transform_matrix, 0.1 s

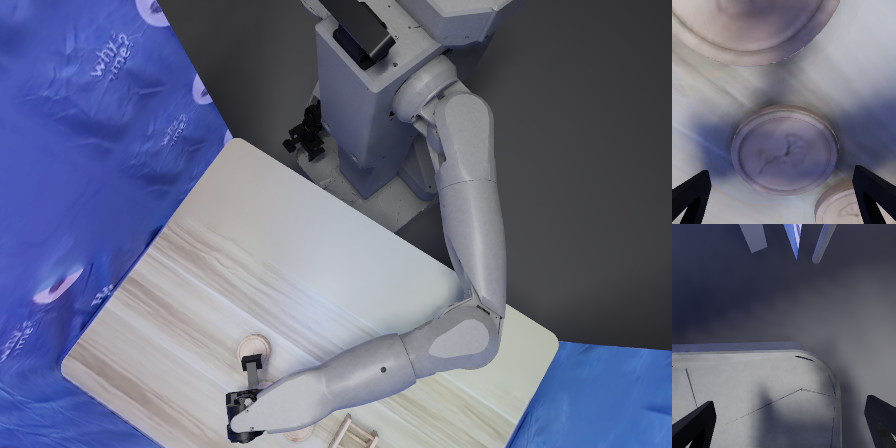R 156 -195 -403, 38 1 -93, 0 -100 -1, 89. L 691 398 41, 1 0 -100, -86 51 -1, 89. Base. Camera 450 367 1091, -14 -17 -97, -78 63 0
right matrix: 0.925 -0.003 0.380 0.156 -0.006 -1.000 0.007 -0.195 0.380 -0.009 -0.925 -0.403; gripper: 0.089
left matrix: -0.506 -0.863 0.008 0.691 -0.863 0.506 0.002 0.398 -0.006 -0.006 -1.000 0.041; gripper: 0.089
base: 0.000 0.000 0.000

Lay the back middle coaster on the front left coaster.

left matrix: -0.505 -0.863 0.008 0.691 -0.863 0.505 0.003 0.401 -0.006 -0.005 -1.000 0.030; gripper: 0.090
base: 0.000 0.000 0.001
